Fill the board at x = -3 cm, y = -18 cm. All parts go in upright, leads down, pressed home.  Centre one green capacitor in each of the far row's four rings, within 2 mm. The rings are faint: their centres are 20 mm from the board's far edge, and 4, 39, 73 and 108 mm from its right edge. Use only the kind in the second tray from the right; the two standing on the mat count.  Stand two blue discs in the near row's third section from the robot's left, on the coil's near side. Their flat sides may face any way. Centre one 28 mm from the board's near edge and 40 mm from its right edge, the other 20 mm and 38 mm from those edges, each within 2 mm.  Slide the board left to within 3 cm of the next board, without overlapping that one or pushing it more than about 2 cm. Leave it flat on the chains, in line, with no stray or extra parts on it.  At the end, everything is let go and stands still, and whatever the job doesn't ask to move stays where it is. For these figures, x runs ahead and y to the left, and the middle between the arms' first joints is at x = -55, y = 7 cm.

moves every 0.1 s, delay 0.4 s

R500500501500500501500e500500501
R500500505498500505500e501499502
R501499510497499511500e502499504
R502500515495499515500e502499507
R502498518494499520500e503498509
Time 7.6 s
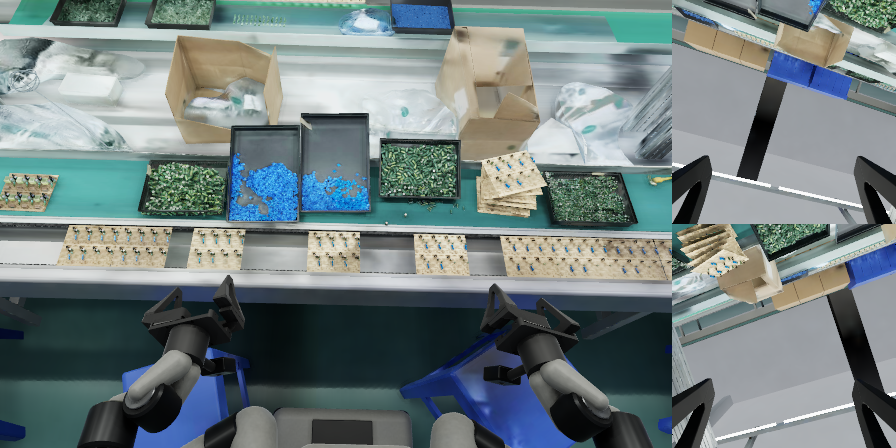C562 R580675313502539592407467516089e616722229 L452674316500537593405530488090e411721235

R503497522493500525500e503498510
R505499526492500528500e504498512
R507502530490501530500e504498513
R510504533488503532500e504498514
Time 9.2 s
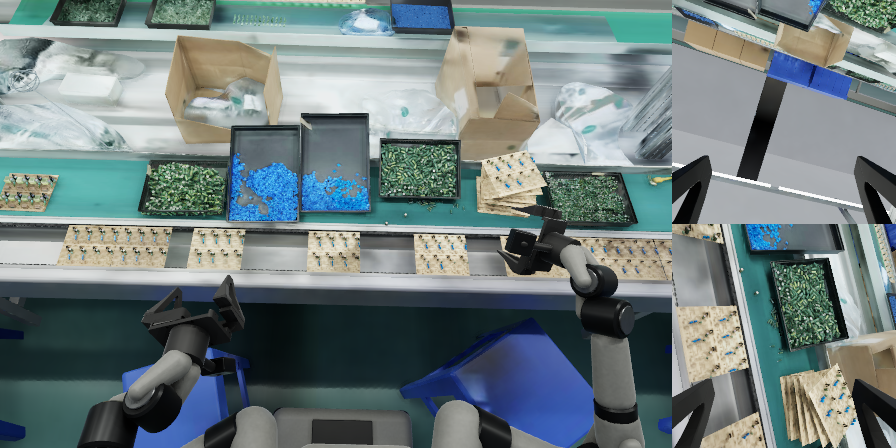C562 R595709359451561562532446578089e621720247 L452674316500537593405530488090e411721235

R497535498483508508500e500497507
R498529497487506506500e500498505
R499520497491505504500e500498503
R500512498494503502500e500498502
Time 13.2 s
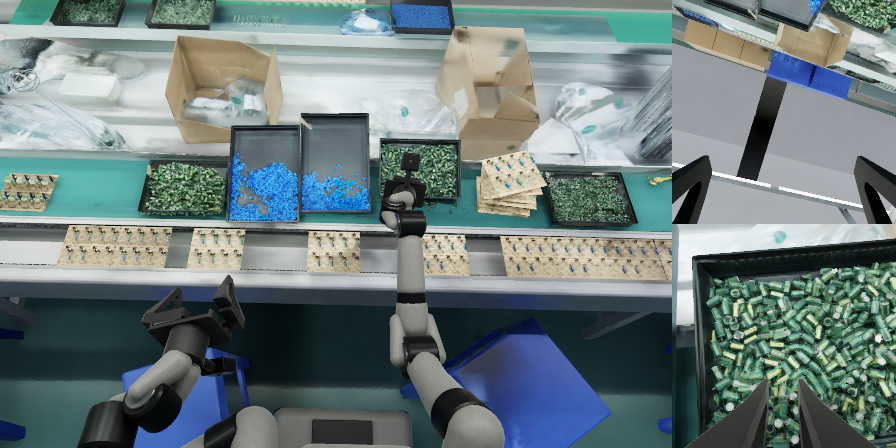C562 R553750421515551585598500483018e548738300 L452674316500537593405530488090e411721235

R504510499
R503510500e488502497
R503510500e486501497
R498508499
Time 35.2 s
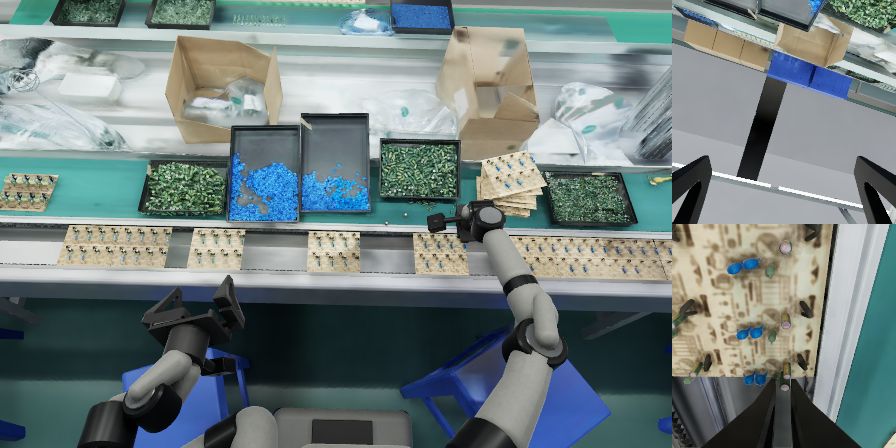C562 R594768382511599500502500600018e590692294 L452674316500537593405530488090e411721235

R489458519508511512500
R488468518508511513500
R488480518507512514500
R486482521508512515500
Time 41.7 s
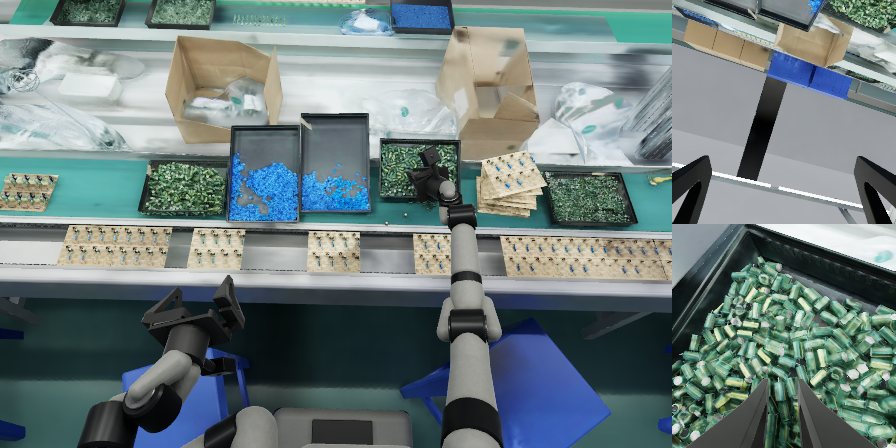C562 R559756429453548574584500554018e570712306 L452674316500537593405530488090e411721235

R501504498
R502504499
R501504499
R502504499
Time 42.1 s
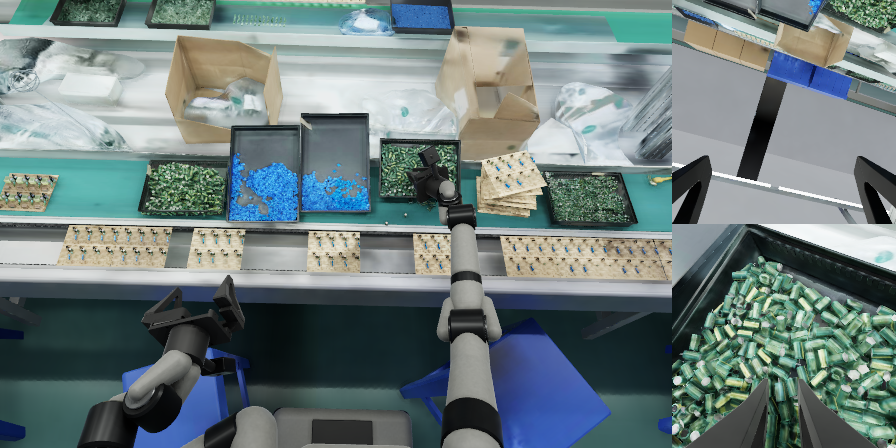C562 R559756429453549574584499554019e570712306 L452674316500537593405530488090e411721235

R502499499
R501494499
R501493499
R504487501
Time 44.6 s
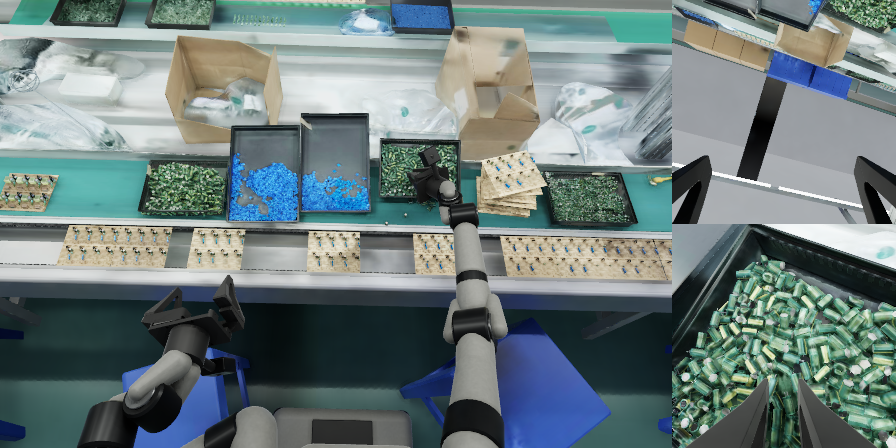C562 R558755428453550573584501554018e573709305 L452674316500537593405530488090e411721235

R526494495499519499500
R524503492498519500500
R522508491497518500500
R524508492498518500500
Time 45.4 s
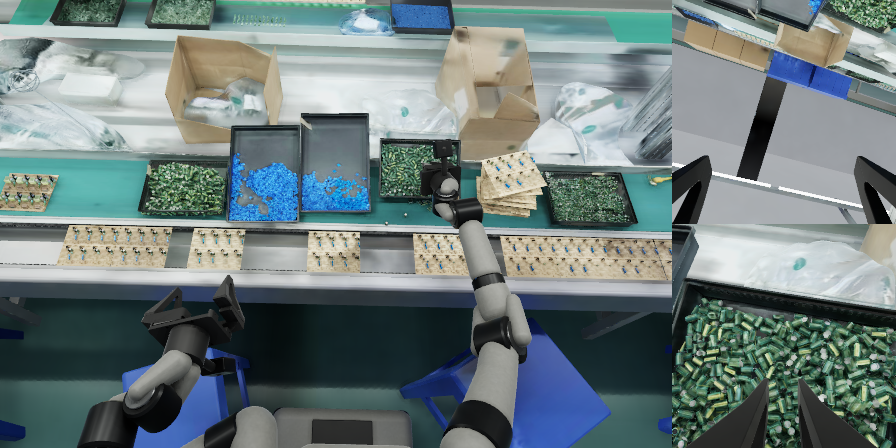C562 R570743426489549587599499513018e583711301 L452674316500537593405530488090e411721235

R511513494499517500500
R502529492497516502500
R493534494496512504500
R496522497498509502500
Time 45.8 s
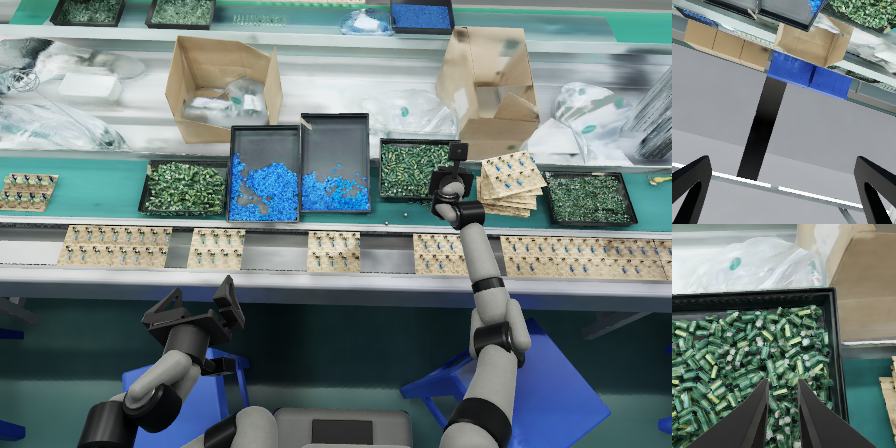C562 R583740424513547587599499486018e580719300 L452674316500537593405530488090e411721235

R498513499499505501500
R495513499
R498516498e486506499
R500514498e484506499
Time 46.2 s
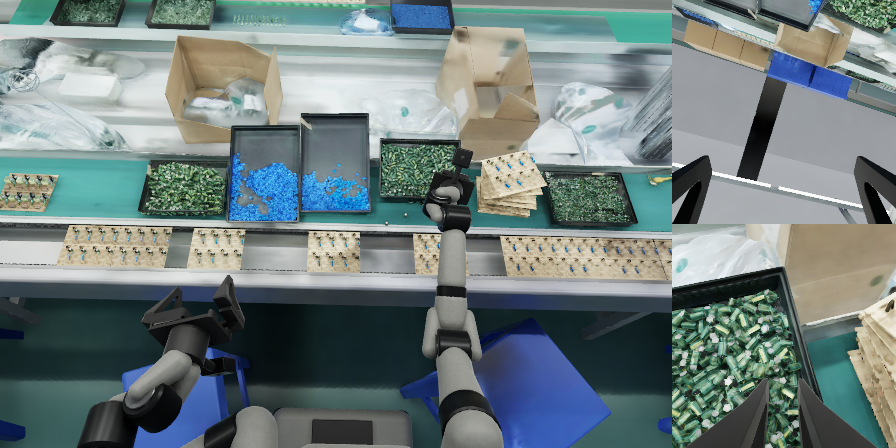C562 R586747422530549582594500466018e565732302 L452674316500537593405530488090e411721235

R493514500
R491511501
R496508500
R497508500e490503499
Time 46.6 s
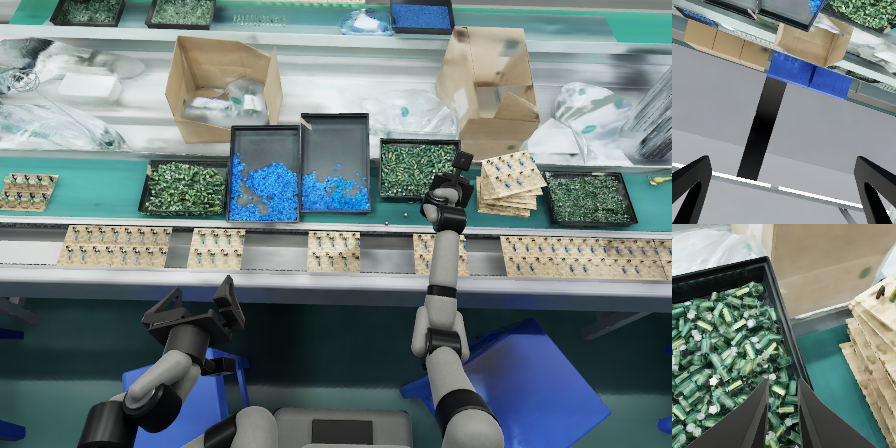C562 R588751421533549580593499462018e560733302 L452674316500537593405530488090e411721235

R497507500e490502500
R493506500
R493506500
R495505500
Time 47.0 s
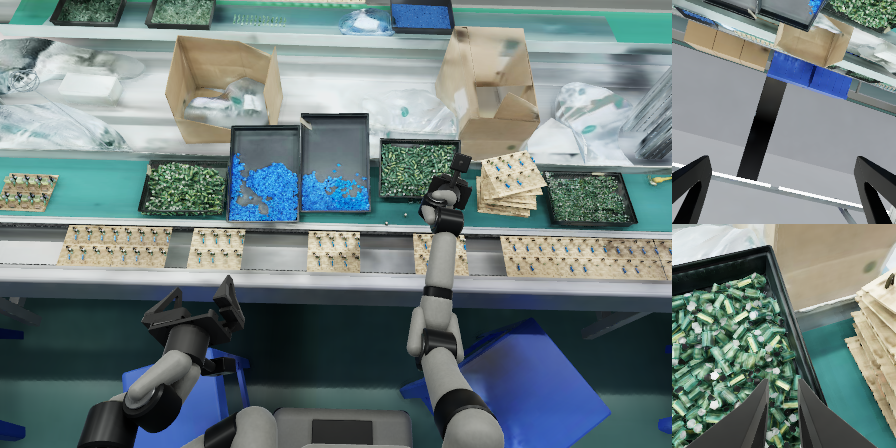C562 R587752422532549581593500463018e558734302 L452674316500537593405530488090e411721235

R497504500
R498501500
R498500500
hold
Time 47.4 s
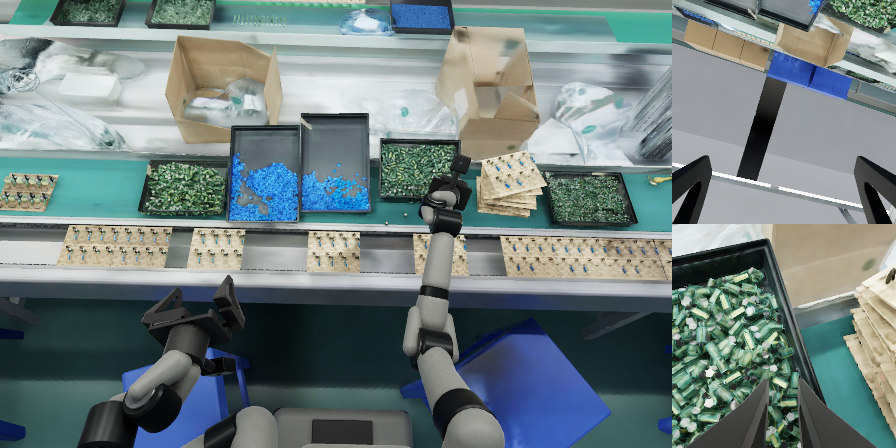C562 R587754421532550581593500464018e556734302 L452674316500537593405530488090e411721235

hold
hold
hold
hold
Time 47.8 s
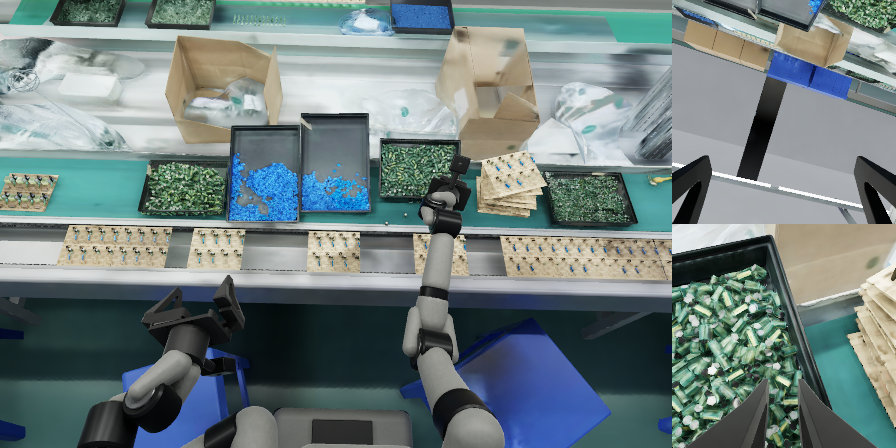C562 R586754422531550581593500464018e556734302 L452674316500537593405530488090e411721235

R499504501
R500506501
R500508501
R500508500e488500500
R501508500e486500500
R499509499
R500505500
R503505499
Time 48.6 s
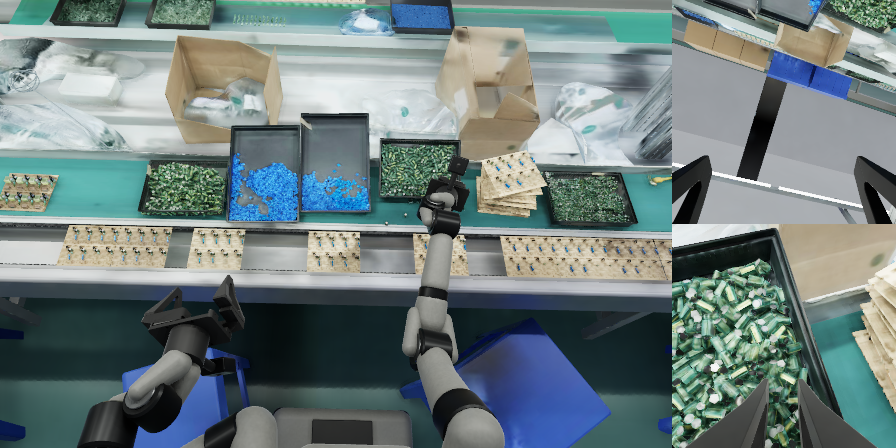C562 R586756422530550581594500465018e555735302 L452674316500537593405530488090e411721235

R503503499e496499500
R504502500
R502502500
R502501500
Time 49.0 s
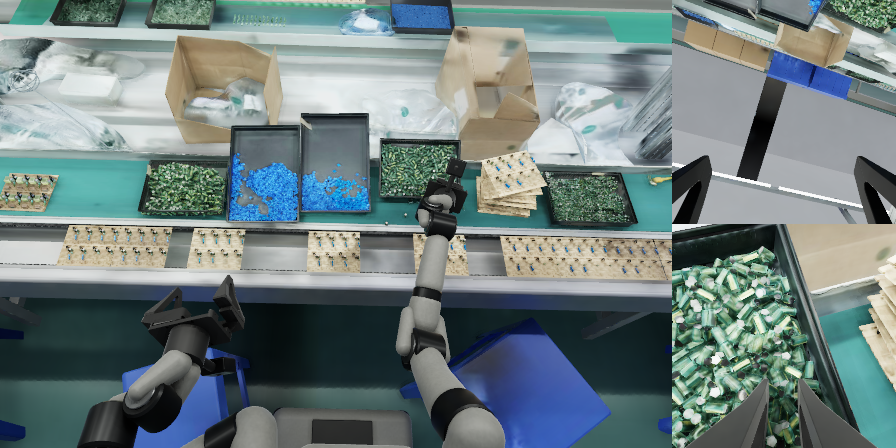C562 R585757422530550581594501465018e552735302 L452674316500537593405530488090e411721235

R503500500
R503499500
R502500499
hold
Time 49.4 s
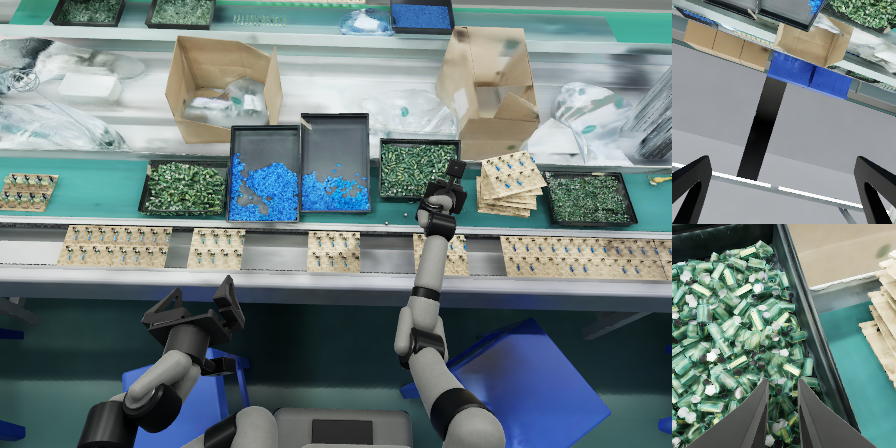C562 R585758422530550581594501465018e551735302 L452674316500537593405530488090e411721235

hold
R502498500
R503495500
R502495501
R500496501
R500496501
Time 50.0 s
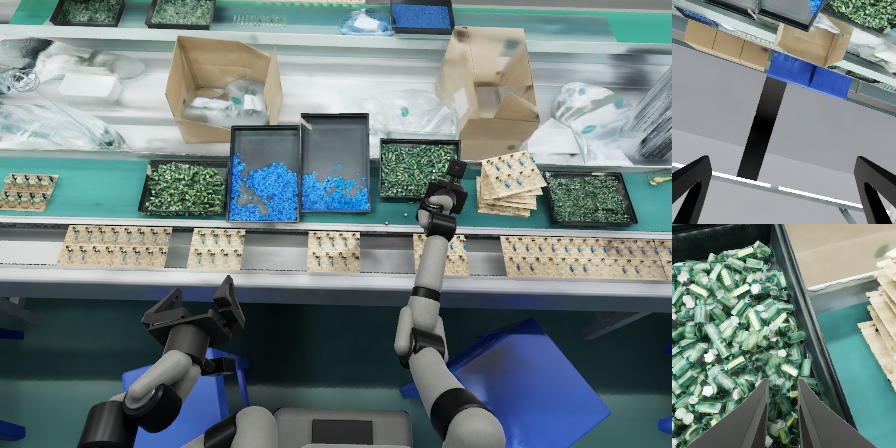C562 R585758422530550581593501464018e551734302 L452674316500537593405530488090e411721235

hold
hold
R499501500
R498503500
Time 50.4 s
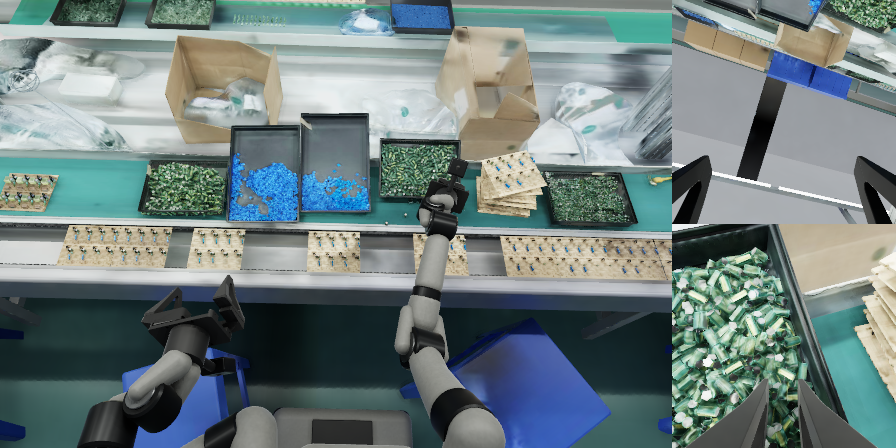C562 R586757422531550581593501464018e551734302 L452674316500537593405530488090e411721235

R498503500
R499502500
R499502500
R499502500
R499502499
R499502499
R499503499
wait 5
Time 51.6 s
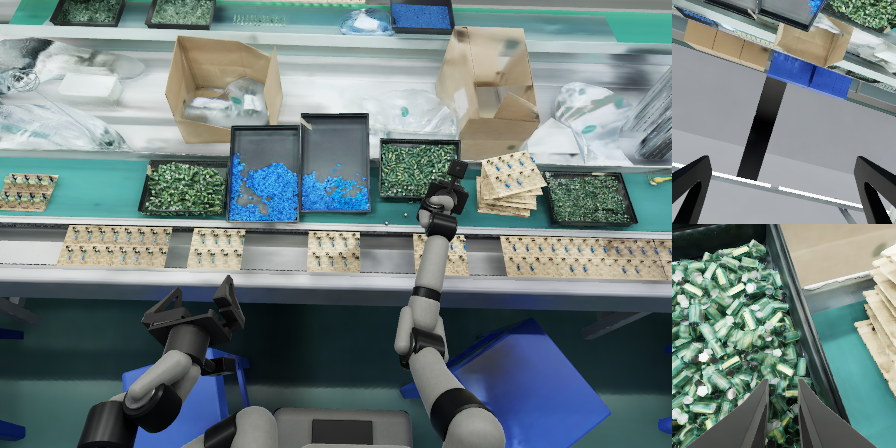C562 R586758422531551581593500464018e551734302 L452674316500537593405530488090e411721235

R500498501
R500497502
R500497501
R500496501
R501498501
hold
R501497501
R500498501
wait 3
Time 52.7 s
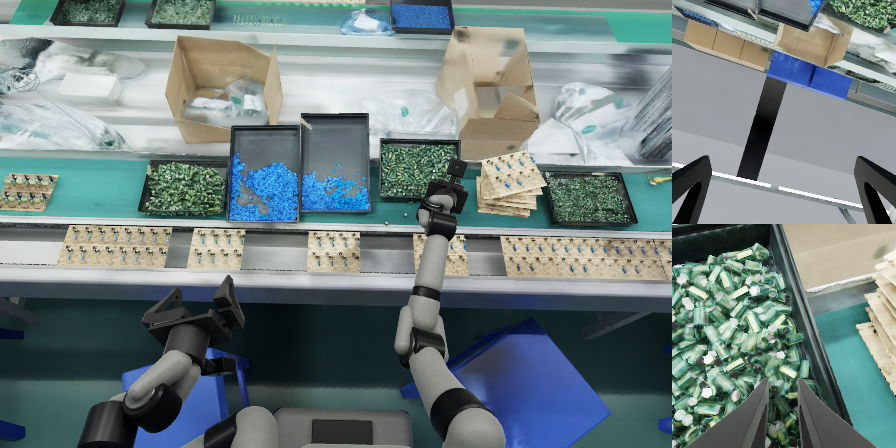C562 R585757422530550581593500465018e551734302 L452674316500537593405530488090e411721235

hold
R502501499
R502503498
R502503498
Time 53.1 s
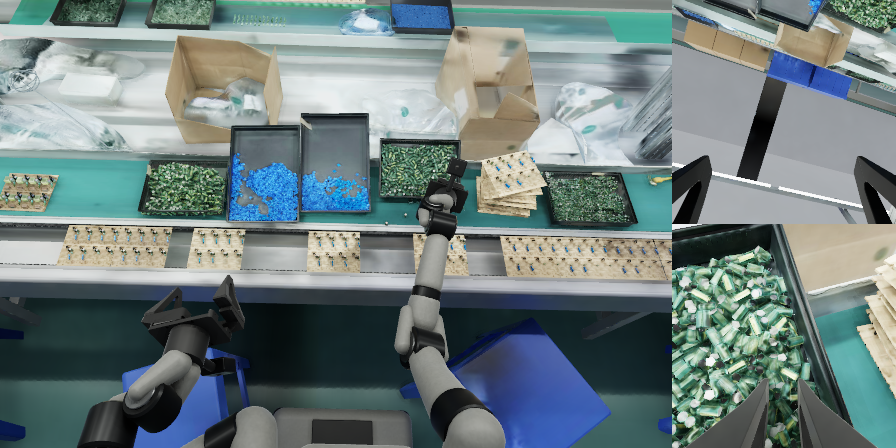C562 R586757422530550581593500464018e551734302 L452674316500537593405530488090e411721235

R501503498
R501502499
hold
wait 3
R500501500500499500495
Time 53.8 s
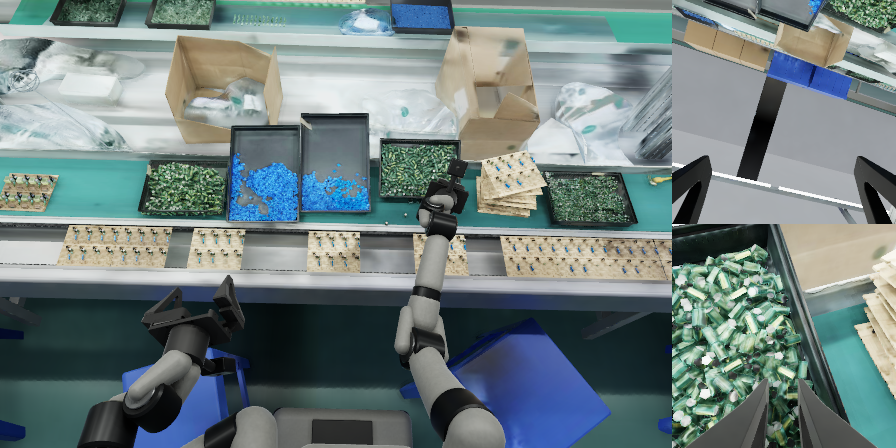C562 R586758422531550581593501464018e551734302 L452674316500537593405530488090e411721235

R500501500500499500495
R500500500500500500493
R500500500500500499495
R500500500500500499495
R501501500500500500495
R500501500500500500495
R500501499500500500495
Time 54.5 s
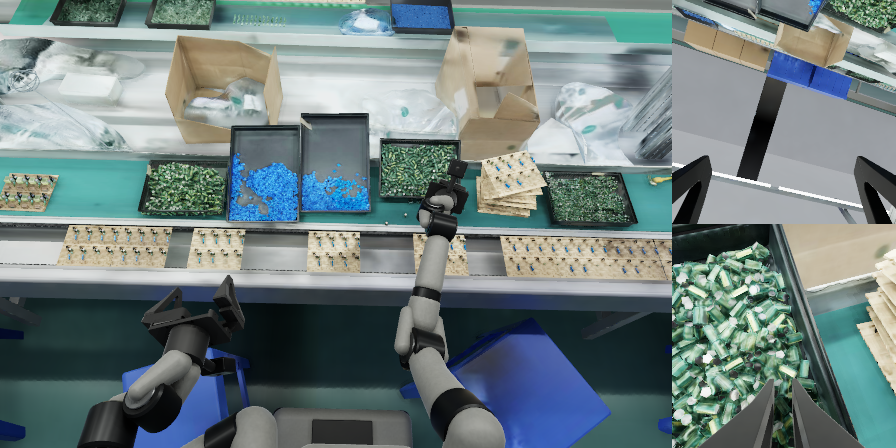C562 R585758422530550581594501465008e551735302 L452674316500537593405530488090e411721235

R500501499500500500495
R500496500500500500506
R500491500
R501483494497495497500
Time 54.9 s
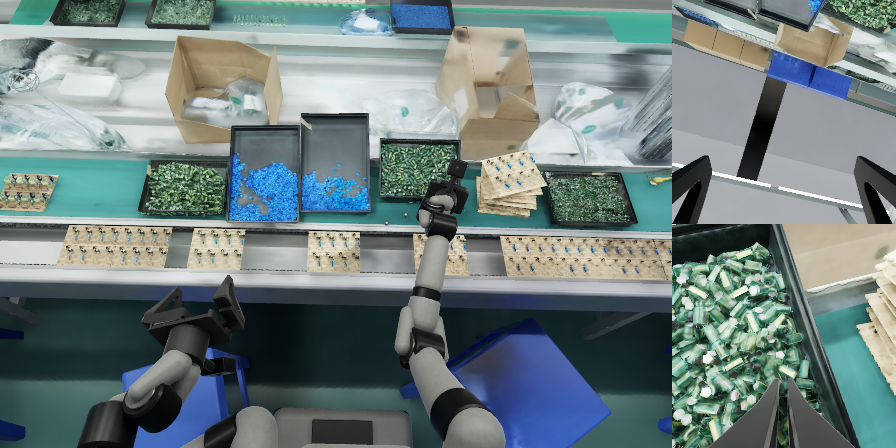C562 R586758422530550581594501465005e551735302 L452674316500537593405530488090e411721235

R501476489494489495500
R505480488493486492500e520508495
R509492488492485491500e527506495
R506500488491485492500
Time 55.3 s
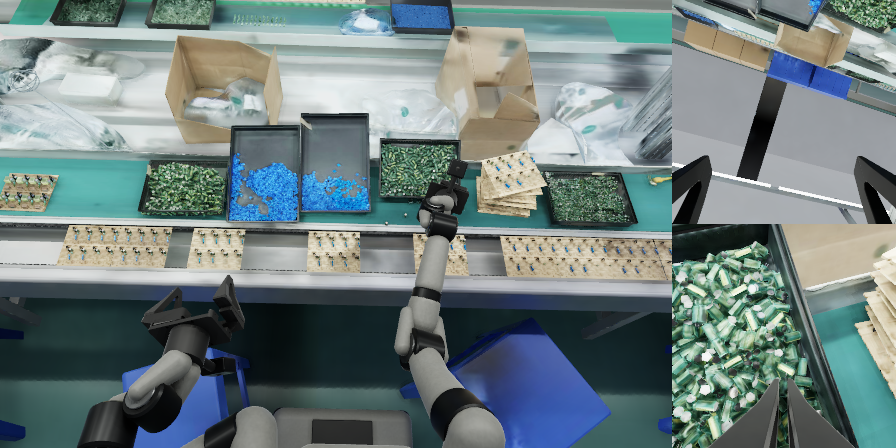C562 R585756421528552581595499468005e553736301 L452674316500537593405530488090e411721235

R507499488491485491500
R508494488492486490500
R508492489492486490500
R507490489493485490500
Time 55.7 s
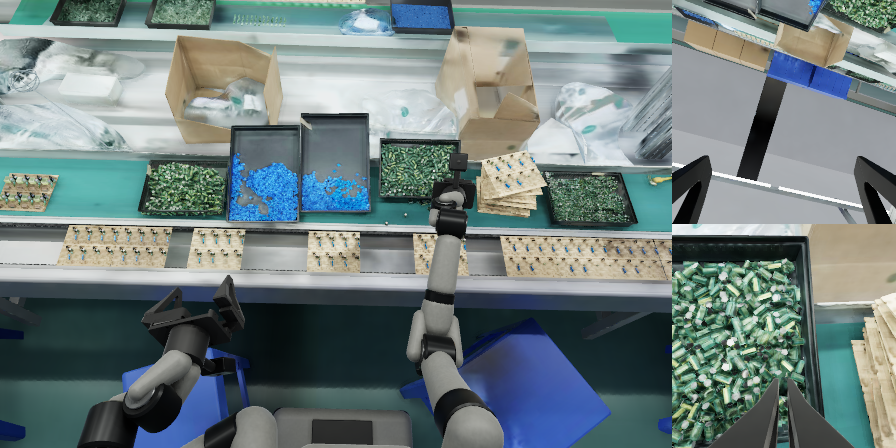C562 R584751416515559579599487491005e562737299 L452674316500537593405530488090e411721235

R507490488493485489500
R507493486492486489500
R505494486492486490500
R505492486492486490500
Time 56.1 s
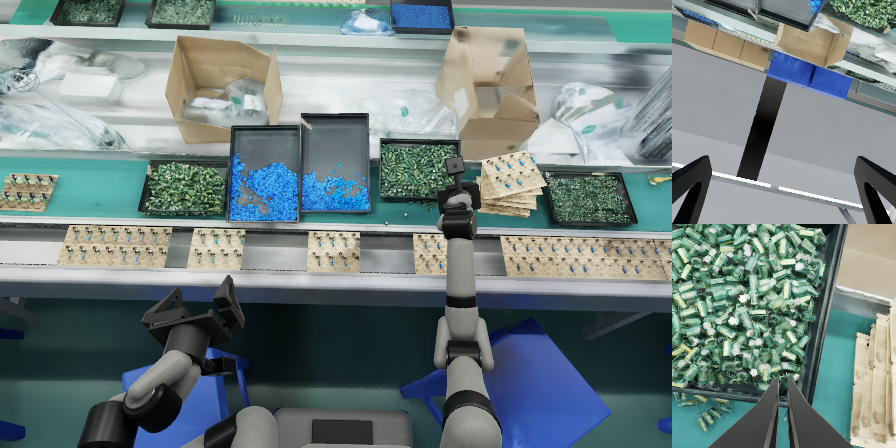C562 R586750411506568573594473518005e578734296 L452674316500537593405530488090e411721235

R505492485493486490500
R503492485493485490500
R503494484492485489500
R503494483492486489500
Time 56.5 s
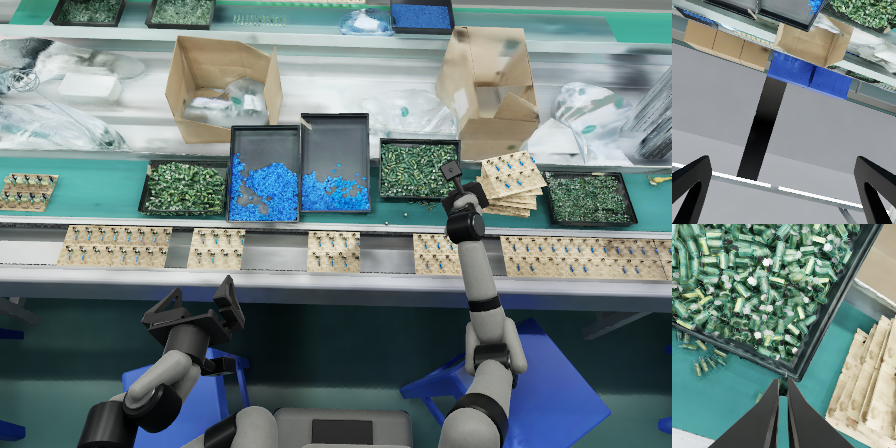C562 R587751405502576565585465538005e589728293 L452674316500537593405530488090e411721235

R504493483493486489500
R505494483493487488500
R505496482492487487500
R504495483493487487500
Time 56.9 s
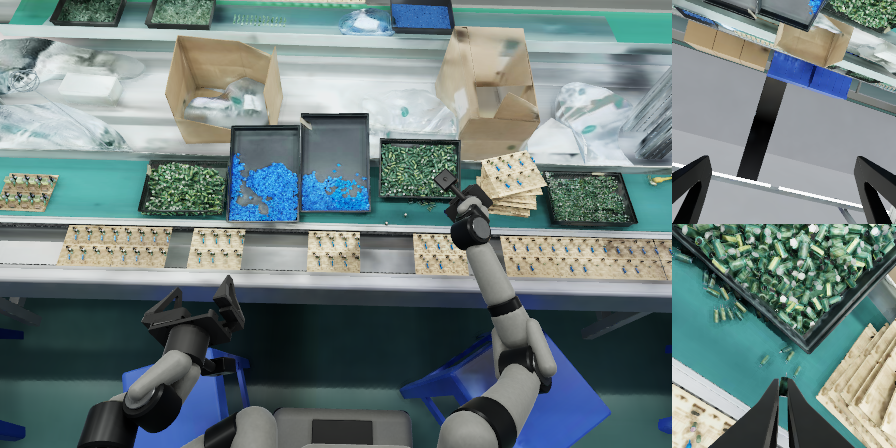C562 R587751398501583555569459560005e598718289 L452674316500537593405530488090e411721235

R504493483493487487500
R504495482492488487500
R504496482492488487500
R503496482492488487500
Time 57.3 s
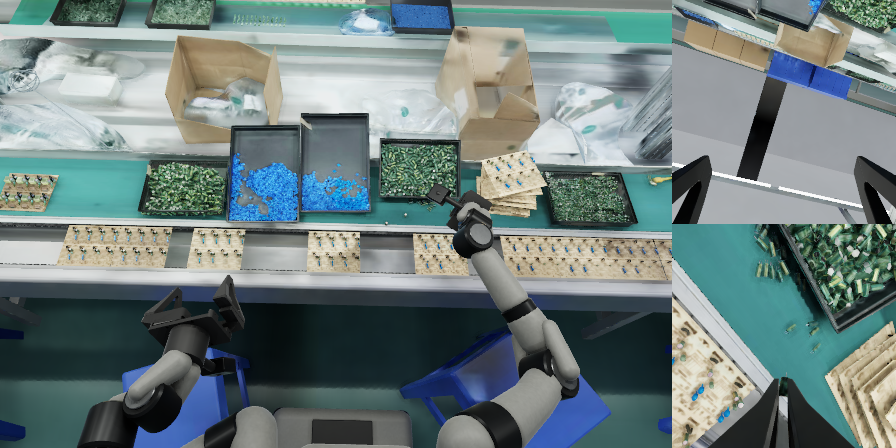C562 R587752390506590544546459579005e604708285 L452674316500537593405530488090e411721235

R503497482492489487500
R503497482491489486500
R502498482491489486500
R501498484491490487500
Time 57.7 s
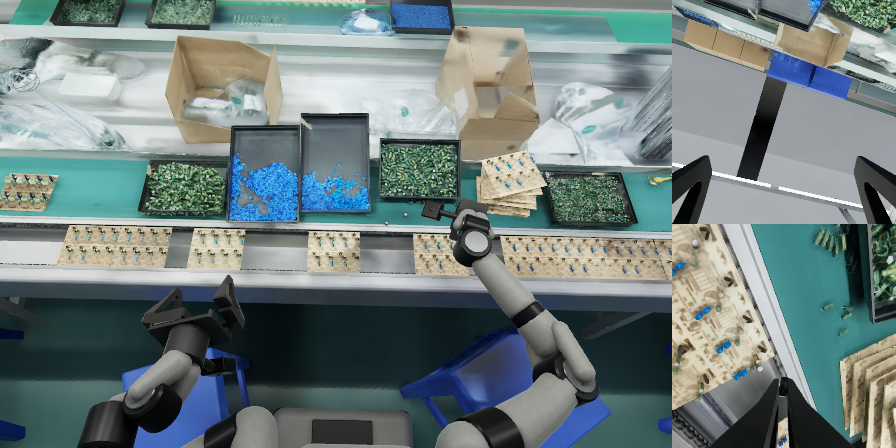C562 R588753381516593533524464590005e606700282 L452674316500537593405530488090e411721235

R501499484490490487500
R502500485489491486500
R501500486489491486500
R500501488489492487500e488483506
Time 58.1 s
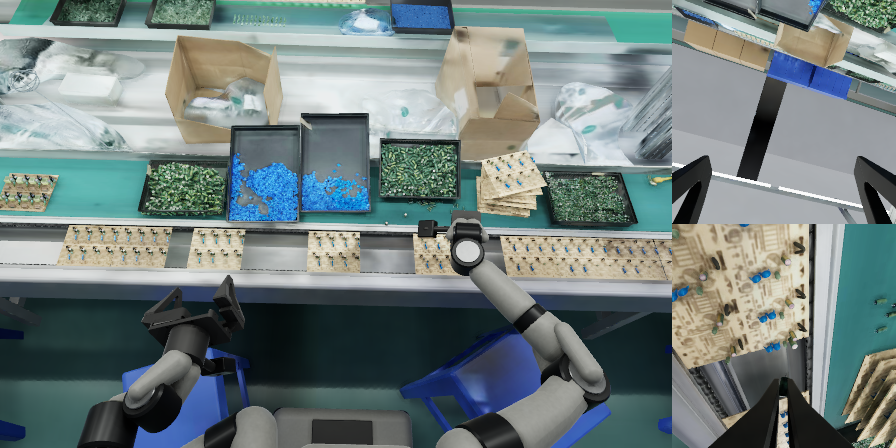C562 R589755374528593523507474596005e606695281 L452674316500537593405530488090e411721235

R497502488488492488500e485482508
R497502491490494490500
R496503493492496493500
R498507493493496494500
